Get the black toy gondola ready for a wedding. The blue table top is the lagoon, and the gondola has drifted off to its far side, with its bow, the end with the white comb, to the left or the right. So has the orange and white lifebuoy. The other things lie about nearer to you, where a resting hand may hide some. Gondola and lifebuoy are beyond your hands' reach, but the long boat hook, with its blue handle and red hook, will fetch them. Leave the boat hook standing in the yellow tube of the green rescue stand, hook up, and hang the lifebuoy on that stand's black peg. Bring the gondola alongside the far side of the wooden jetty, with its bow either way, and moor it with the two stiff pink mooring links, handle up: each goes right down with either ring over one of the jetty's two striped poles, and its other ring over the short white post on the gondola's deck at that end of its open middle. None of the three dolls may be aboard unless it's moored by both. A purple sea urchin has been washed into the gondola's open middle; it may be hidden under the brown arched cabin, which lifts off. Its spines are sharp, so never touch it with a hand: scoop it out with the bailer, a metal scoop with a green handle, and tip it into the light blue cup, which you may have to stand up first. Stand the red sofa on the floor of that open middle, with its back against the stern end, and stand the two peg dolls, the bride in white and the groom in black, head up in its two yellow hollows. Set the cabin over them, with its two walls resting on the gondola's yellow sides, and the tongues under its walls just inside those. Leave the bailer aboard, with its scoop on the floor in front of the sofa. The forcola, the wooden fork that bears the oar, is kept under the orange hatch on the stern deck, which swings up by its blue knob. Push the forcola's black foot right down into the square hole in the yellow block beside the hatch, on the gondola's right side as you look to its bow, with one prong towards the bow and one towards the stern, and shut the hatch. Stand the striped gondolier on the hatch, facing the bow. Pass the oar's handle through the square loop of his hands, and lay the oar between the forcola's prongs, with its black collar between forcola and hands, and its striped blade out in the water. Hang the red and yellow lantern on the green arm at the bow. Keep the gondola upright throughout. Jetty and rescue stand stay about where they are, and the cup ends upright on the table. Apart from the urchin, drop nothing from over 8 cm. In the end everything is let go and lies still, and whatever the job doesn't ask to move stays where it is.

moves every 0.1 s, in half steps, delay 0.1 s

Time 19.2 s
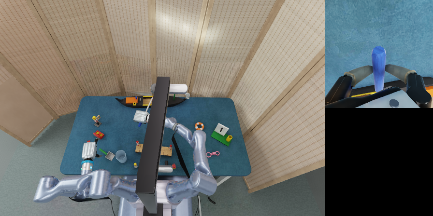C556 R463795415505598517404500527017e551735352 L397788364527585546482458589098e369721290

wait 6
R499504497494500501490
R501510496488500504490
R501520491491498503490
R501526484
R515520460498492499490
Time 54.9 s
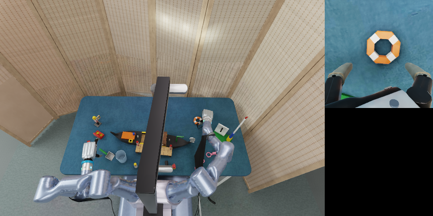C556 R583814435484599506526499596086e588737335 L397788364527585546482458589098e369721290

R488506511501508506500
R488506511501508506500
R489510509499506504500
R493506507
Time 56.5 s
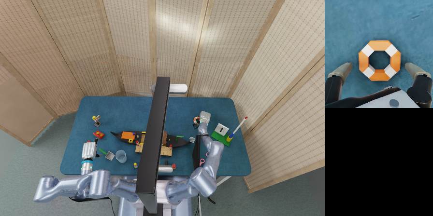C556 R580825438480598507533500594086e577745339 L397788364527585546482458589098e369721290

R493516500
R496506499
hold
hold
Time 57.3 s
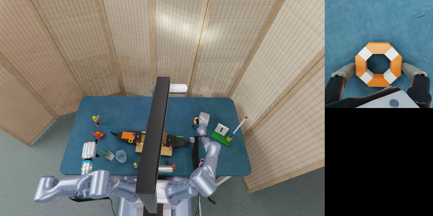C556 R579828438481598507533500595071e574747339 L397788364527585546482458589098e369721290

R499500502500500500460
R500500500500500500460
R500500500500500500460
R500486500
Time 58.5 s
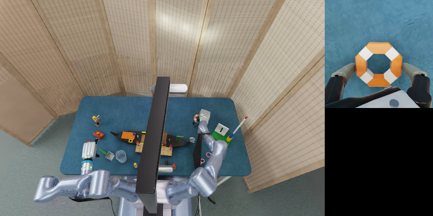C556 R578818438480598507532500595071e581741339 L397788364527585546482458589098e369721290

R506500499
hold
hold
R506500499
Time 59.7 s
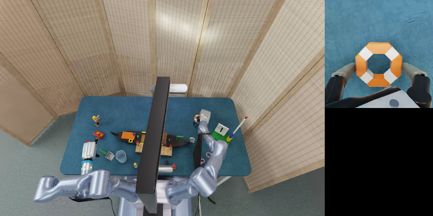C556 R579818438481598507532500595071e582741338 L397788364527585546482458589098e369721290

R518486469501482477490
R523484470502482475490
R521486468502482475490
R520486467500482476490
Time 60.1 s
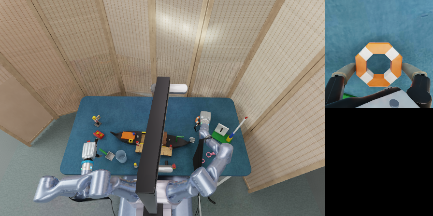C556 R581816432496600506519495598071e589739333 L397788364527585546482458589098e369721290

R518486469500482476490
R519484472502482475490
R520486470502482475490
R520486467501482477490
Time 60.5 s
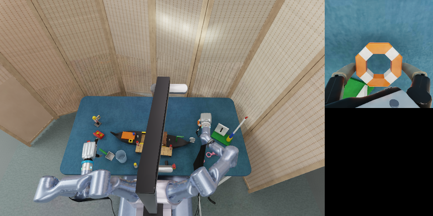C556 R584813425512599507505492600071e594737328 L397788364527585546482458589098e369721290

R520484467501482477490
R521484468502482475490
R519486472501484477490
R515488474502484479490
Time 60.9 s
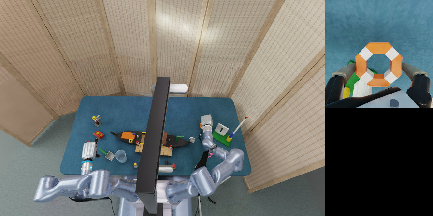C556 R587811419527596511491491599071e599735323 L397788364527585546482458589098e369721290

R514490478502486482490
R513492480502488482490
R512492482501486481490
R512492482499486483490e511482491
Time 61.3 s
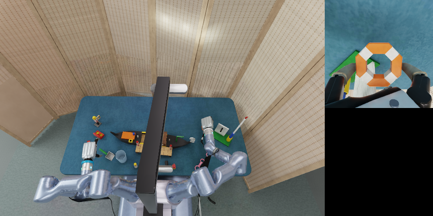C556 R589809415537592515480492598071e602733319 L397788364527585546482458589098e369721290

R517492482501486481490
R516492484502486479490
R516492484502486479490
R514492483502484479490
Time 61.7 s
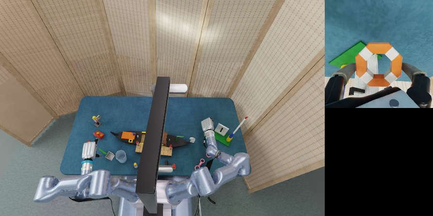C556 R592808411547586520469495595071e604730316 L397788364527585546482458589098e369721290

R517494482500484478490
R515496481500484478490
R516494484501482477490
R516494484501482477490
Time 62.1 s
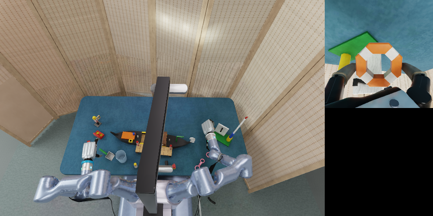C556 R594806408556578526458500591071e606728313 L397788364527585546482458589098e369721290

R518496483501482477490
R520496485502482475490
R522496486501480474490
R521496487501480474490
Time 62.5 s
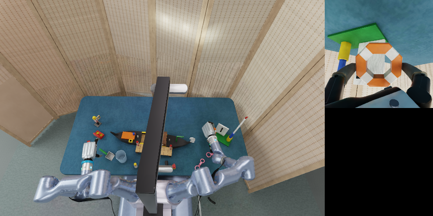C556 R597806404564568535447506584071e608726310 L397788364527585546482458589098e369721290

R523496487502480472490
R520496485502480472490
R522496486501478469490
R522496488501478469490
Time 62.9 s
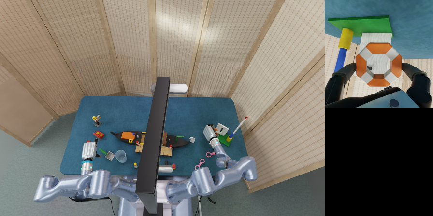C556 R600805402570555546437517576071e608724309 L397788364527585546482458589098e369721290

R522496488503478471490
R521496490503476471490
R521496490502476468490
R520496492502476468490
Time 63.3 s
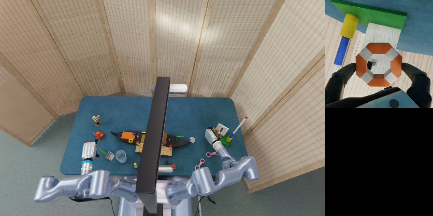C556 R604805399571540558430530565071e609722309 L397788364527585546482458589098e369721290

R512496496502484482490
R511496498501488484490
R510494499502486482490
R512496496501486481490
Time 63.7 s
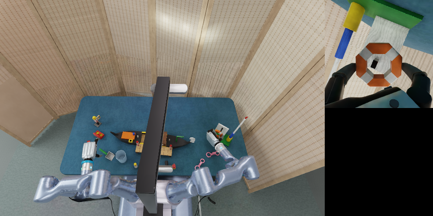C556 R607805397569529566428540557071e609721310 L397788364527585546482458589098e369721290

R512496496502486479490
R512496496502484479490
R511498498503488485490
R506498502503494492490
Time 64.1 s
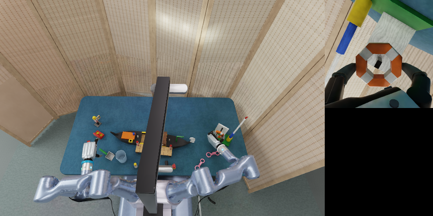C556 R609805396565520573429549550071e609721310 L397788364527585546482458589098e369721290

hold
hold
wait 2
R501494513496500502490
R503488524493500503490
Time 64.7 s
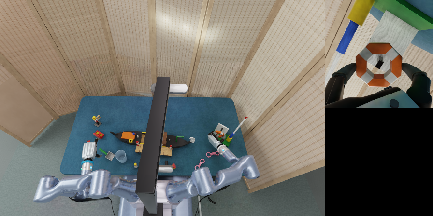C556 R609805396565519574429550549071e609721311 L397788364527585546482458589098e369721290

R515486534
R524494533
R522500529
R512502525
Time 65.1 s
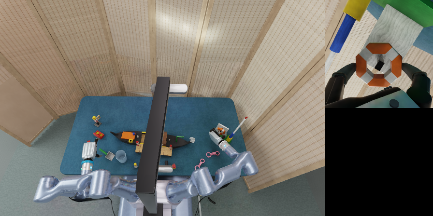C556 R613803402565521573429550549071e607720315 L397788364527585546482458589098e369721290

R510502521
R506506513
R502510508
R501514506
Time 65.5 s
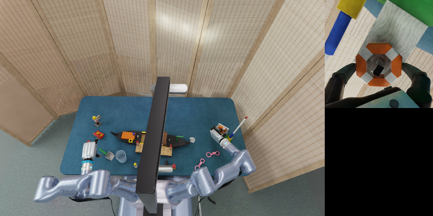C556 R615804405565521574429551548071e606722317 L397788364527585546482458589098e369721290

R501510506
R501510503
R499510502
R497512501
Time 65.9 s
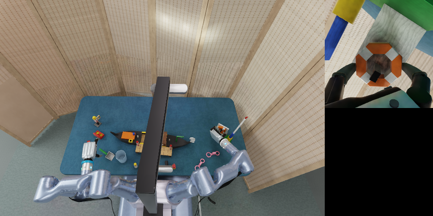C556 R615806406564521574429551548071e605725318 L397788364527585546482458589098e369721290

R497506501
hold
hold
hold
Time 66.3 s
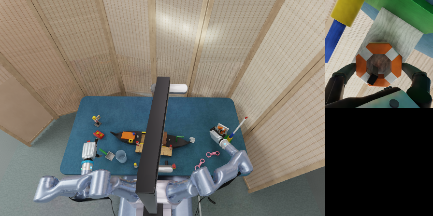C556 R615808406564521574429551548071e605726318 L397788364527585546482458589098e369721290

R500500500500500500532
R500500500500500500532
R500500500500500500524
R500500500500500500506
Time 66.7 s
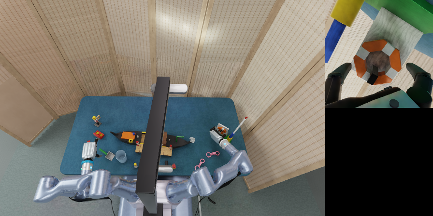C556 R615808406564521574428551548090e605726318 L397788364527585546482458589098e369721290

hold
hold
hold
R494488494
R487476487
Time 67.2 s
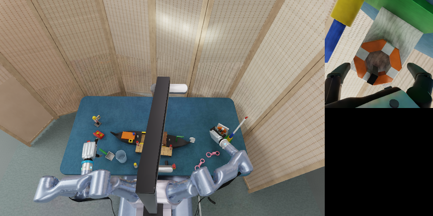C556 R614807406564521574428551548092e605725318 L397788364527585546482458589098e369721290

R487464479
R489458473
R492468476499508504500
R497480479499512509500
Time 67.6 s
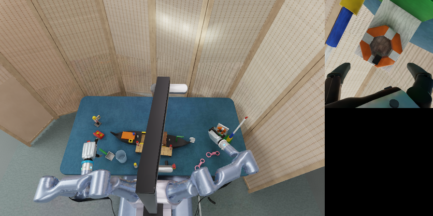C556 R610801402564521574428550548092e608718315 L397788364527585546482458589098e369721290

R500494476498518518494
R500500471497522522494
R503506471498524525492
R505510472499526526495
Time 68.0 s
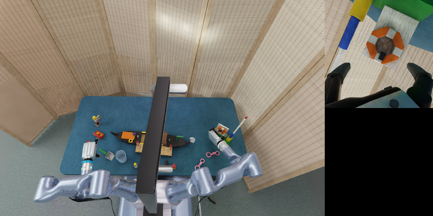C556 R609800397569530565429542556090e609715310 L397788364527585546482458589098e369721290

R503512473498526525493
R500514476498524525495
R500512478498522525493
R501512477498522525500
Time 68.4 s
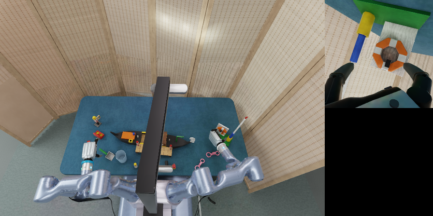C556 R609802392573543553433530568080e610716306 L397788364527585546482458589098e369721290

R500510478499522523493
R501512477499522523495
R500512476499522523493
R500512476498522525500
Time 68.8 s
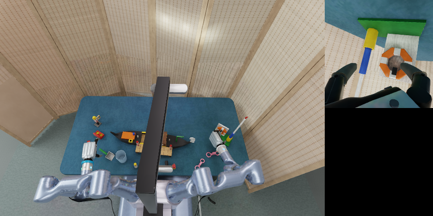C556 R610804388572556541440521577070e611717303 L397788364527585546482458589098e369721290

R500512478498522525493
R501512477499524523500
R500512476499524523494
R498512477498522525500
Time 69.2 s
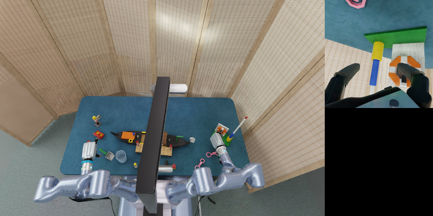C556 R609806384567568530450512586060e611718300 L397788364527585546482458589098e369721290

R500512478499522523493
R501512477499522523495
R500512476498522525493
R501510477499522523495
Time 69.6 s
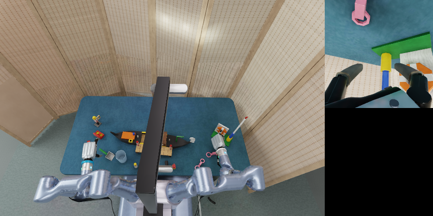C556 R609809379558579519462506592050e611719297 L397788364527585546482458589098e369721290

R502510479500522522493
R501510481499518519500
R500508486499514516500
R500504493499508509500
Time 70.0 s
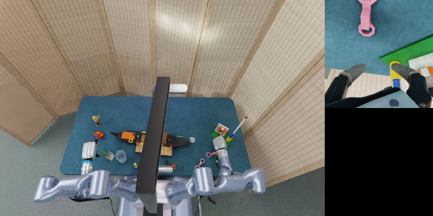C556 R609811376549587512474502596041e612720294 L397788364527585546482458589098e369721290

R500504493499508509495
R499506487499510512495
R501508484498512513500
R501506488499512512500
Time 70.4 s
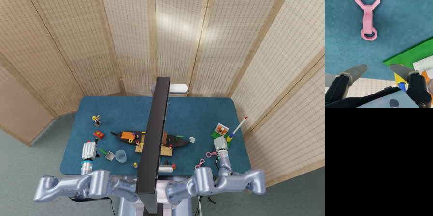C556 R609811374543590509480500598036e612720293 L397788364527585546482458589098e369721290

R499502494499506504500
hold
hold
hold
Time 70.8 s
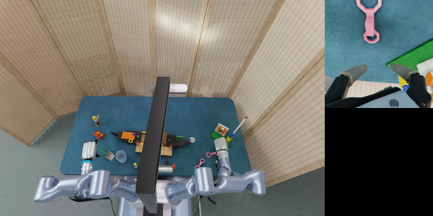C556 R609812373541591507483500599036e611720292 L397788364527585546482458589098e369721290

hold
R477510484
R452520470
R448522470
R464532478
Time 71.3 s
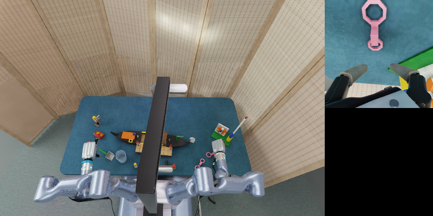C556 R604814369541591507483500598036e611724291 L397788364527585546482458589098e369721290

R476542482
R487554487
R502554497
R509544501
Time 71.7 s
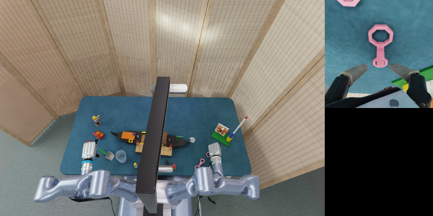C556 R600822366540591506484500599036e609732290 L397788364527585546482458589098e369721290

R503534502
R499518502
R497506501
R496500502
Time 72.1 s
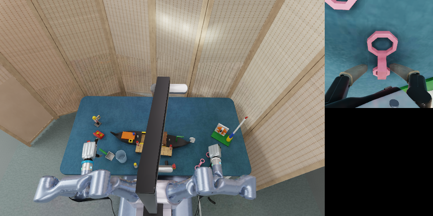C556 R601828366541591506484500599036e607736290 L397788364527585546482458589098e369721290

hold
hold
R499500502500500500466
R499500502500500500466
R499500502500500500493
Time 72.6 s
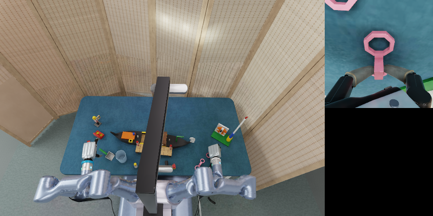C556 R601828366541591506484500599011e607736290 L397788364527585546482458589098e369721290

R499500502502500501493
R499500502502500501493
R500486500
R500472500
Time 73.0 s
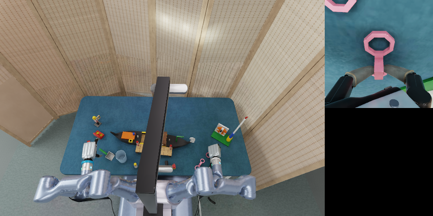C556 R601828367540591507484500599011e607736290 L397788364527585546482458589098e369721290

R504450501
R507438500
R509458501
R507486500
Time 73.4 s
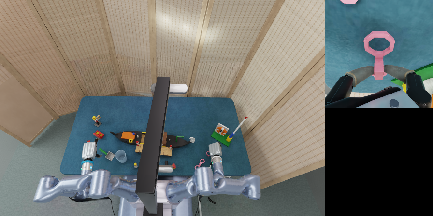C556 R600819367540591507483500599011e609730289 L397788364527585546482458589098e369721290

R505500496
hold
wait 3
R479464517500490500493
R456428533500482500493
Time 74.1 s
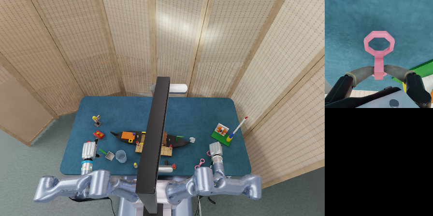C556 R600817367540591507483500599011e610727290 L397788364527585546482458589098e369721290

R443406549500476500493
R447406546500476500493
R447408544501478498493
R445412543501478498493
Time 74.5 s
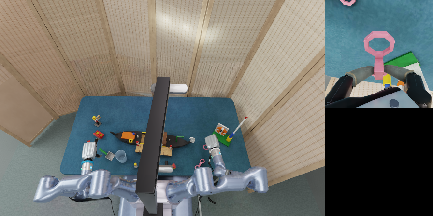C556 R589800375538592513468500595011e612713295 L397788364527585546482458589098e369721290

R434426540500476500493
R427436538501474498493
R423458528501476498493
R427474523500478500493
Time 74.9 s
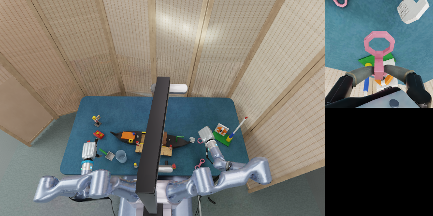C556 R576787382536591519453500588011e610701302 L397788364527585546482458589098e369721290

R434486516499482502493e489488541
R432490515500482500493
R429498513500482500493
R423500514500482500493
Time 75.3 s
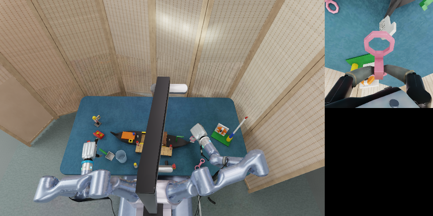C556 R563784385533591524442500581011e608699310 L397788364527585546482458589098e369721290

R450500507499488502493
R448500509501488503493
R439502512500484500493
R422500513499480502493
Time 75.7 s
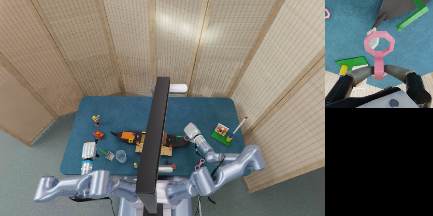C556 R551784387531591527434500575011e606701316 L397788364527585546482458589098e369721290

R450500507500488500493
R452500507500488500493
R438502509499486502493
R422500513500480500493
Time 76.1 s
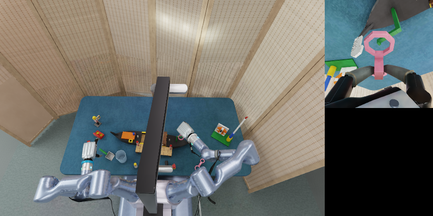C556 R540784389528591530427500568011e603702323 L397788364527585546482458589098e369721290

R450500507500488500493
R451502505499488502493
R440502510500484500493
R422500513500480500493
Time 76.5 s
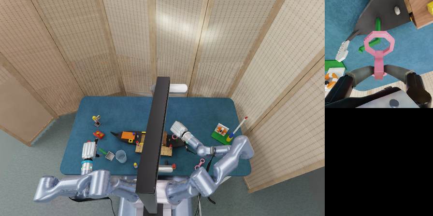C556 R529784391525591532420500560011e599704330 L397788364527585546482458589098e369721290

R448500509500488500493
R450500507500488500493
R438500509500484500493
R421500510499480502493
